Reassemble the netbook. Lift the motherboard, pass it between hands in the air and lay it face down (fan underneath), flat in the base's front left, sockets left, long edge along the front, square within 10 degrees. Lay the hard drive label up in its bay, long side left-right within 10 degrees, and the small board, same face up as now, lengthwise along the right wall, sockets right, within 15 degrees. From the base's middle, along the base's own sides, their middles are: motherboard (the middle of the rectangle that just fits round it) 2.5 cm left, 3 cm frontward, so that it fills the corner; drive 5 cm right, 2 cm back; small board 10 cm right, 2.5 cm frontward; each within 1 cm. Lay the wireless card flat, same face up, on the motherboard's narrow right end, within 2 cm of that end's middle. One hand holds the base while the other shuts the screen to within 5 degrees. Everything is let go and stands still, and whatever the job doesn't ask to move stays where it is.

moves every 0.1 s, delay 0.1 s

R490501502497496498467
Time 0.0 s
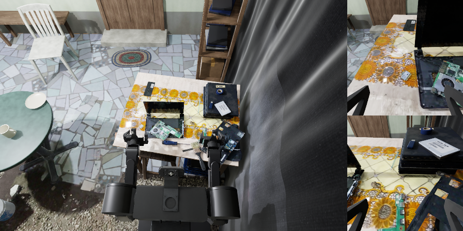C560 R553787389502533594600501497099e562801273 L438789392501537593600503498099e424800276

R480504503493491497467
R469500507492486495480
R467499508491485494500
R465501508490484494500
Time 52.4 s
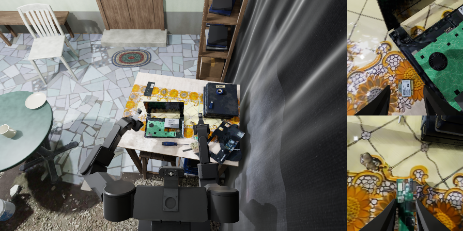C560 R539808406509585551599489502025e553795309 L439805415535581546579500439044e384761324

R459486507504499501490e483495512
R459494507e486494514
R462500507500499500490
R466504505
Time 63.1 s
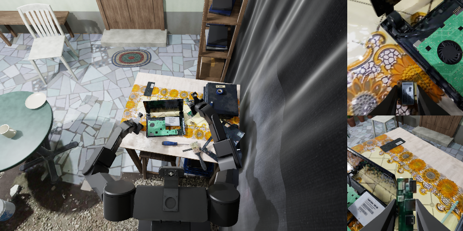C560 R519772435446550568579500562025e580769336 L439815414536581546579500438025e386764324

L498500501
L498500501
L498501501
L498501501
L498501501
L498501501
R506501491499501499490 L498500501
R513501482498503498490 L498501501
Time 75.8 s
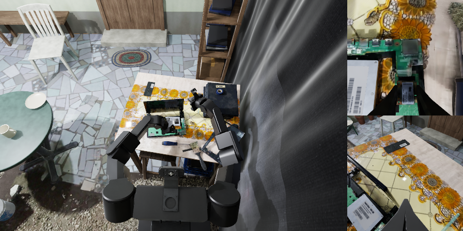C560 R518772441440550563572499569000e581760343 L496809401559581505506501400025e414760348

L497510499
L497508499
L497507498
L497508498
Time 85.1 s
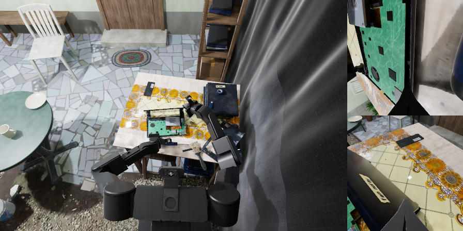C560 R510780431437551559568501573000e580767338 L464813394495572570506570429000e395770328

R490518462498503497500 L502505497
R489522464496504496500e492528473 L502505497
R489524465495505496500e489527474 L502505497
R488525470494505498500 L502505497
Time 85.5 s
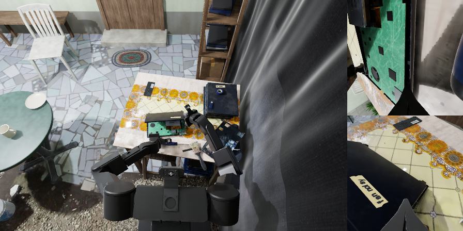C560 R512789420448558562576499565000e581776327 L464813394495572570506570429000e395770328

R487522474495504497500 L502505497
R487512483497502498500 L502505497
R488511485497501498500 L502505497
R494512489497502497500 L502505497
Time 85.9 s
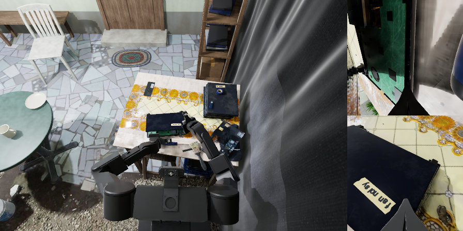C560 R510798412455565561580500560000e578783321 L464813394495572570506570429000e395770328

R494513489497502498500 L502505497
R494512490497501498500 L502505497
R493510491497501499500 L502505497
R493507494498501499500 L502505497
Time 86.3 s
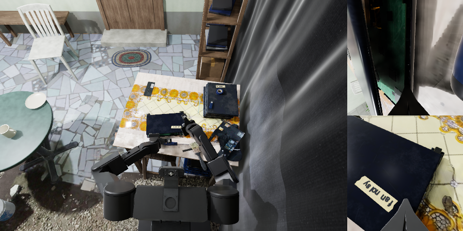C560 R510803409460569560582499557000e576784319 L464813394495572570506570429000e395770328

R493507494 L502505497
R493507494498500499500 L502505497
R495508495 L502505497
R494508495498500499500 L502505497
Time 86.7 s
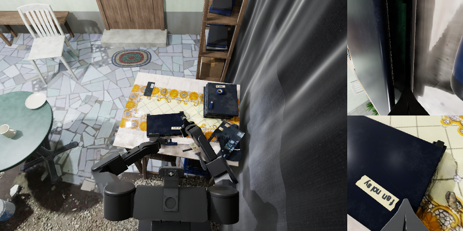C560 R510805408462571559584499555000e575785318 L464813394495572570506570429000e395770328

R495509495498501499500 L502505497
R494506496 L502505497
R494503496 L502505497
R494501497 L502505497
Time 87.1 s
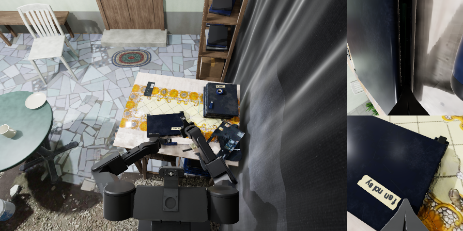C560 R510806407463572559584499554000e575786318 L464813394495572570506570429000e395770328

R494502497 L502505497
R495502498 L502505497
R495502497 L502505497
R495501498 L502505497
R495501498 L502505497
R497501498 L502505497
L502505497
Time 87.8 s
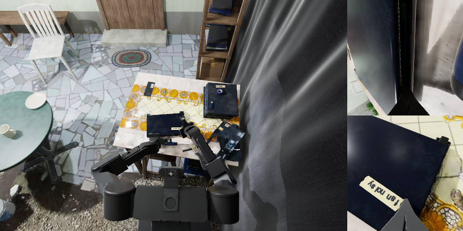C560 R509806407463572559584500554000e574786318 L464813394495572570506570429000e395770328

L502505497
L502505497
L502502497
L502499497
L503496495
L503494493
L504491489
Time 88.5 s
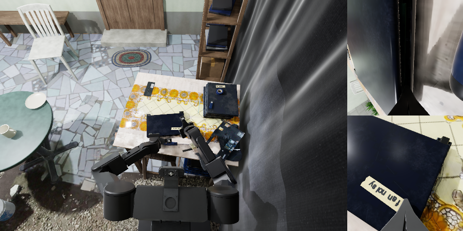C560 R509806407463572559584500554000e574786318 L464813393495572569506569428000e395770327

L503490487
R502491501 L502487485501501499540
R502480501 L501484485501501498540
R507466503500500500540 L493474481501501498540
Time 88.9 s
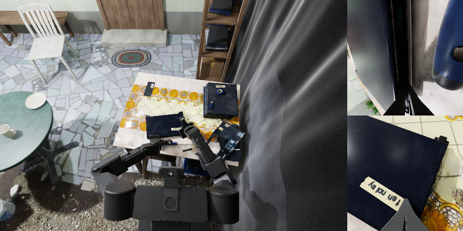C560 R509806406463573557584500554000e574786318 L465812389494573568506568427014e394770326

R511451507502500501540 L483460482503500499525
R515443512506501501540 L481455484504501499511
R517442514507502501521 L483460485503501499504
R511461510505501501508 L491472492503501499500
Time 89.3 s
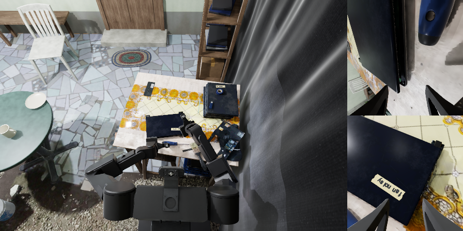C560 R511796404463576554583501555045e576784319 L460804380495574567505567426049e389768323

R505476508504500502500 L495482499503500499500
R504485507503501501500 L496489502
R506487508503502500500 L496489502
R505487507503501501500 L496489502
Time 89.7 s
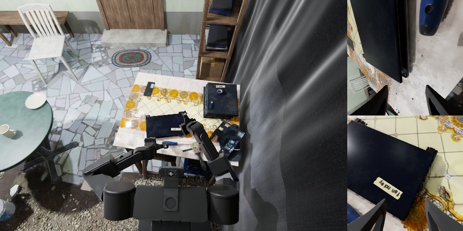C560 R512791404462575555583501555050e577783321 L459801379495574567505567426049e386766322

R504486507503501501500 L497489502
R505488507503501500500 L496492502
R502492504 L497495502
R501497502 L498496502
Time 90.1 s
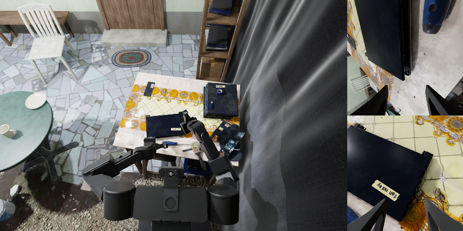C560 R513788406463573557584500555050e577782322 L459799379495573568506568427049e386766322

R501500501 L500497502
L500498502
hold
hold
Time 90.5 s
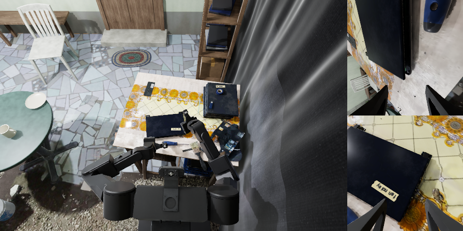C560 R513788406463573557584500555050e577782322 L459799379495573568506568427049e385765322

hold
hold
hold
hold
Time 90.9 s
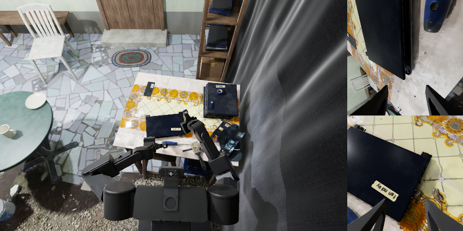C560 R513788406463573557584500555050e577782322 L459799379495573568506568427049e385765322

hold
hold
hold
hold
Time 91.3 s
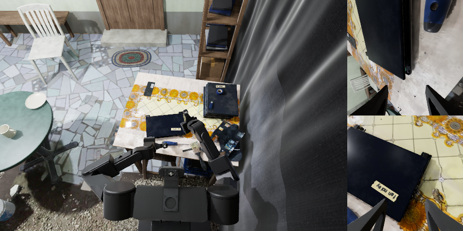C560 R513788406463573557584500555050e577782322 L459799379495573568506568427049e385765322

done
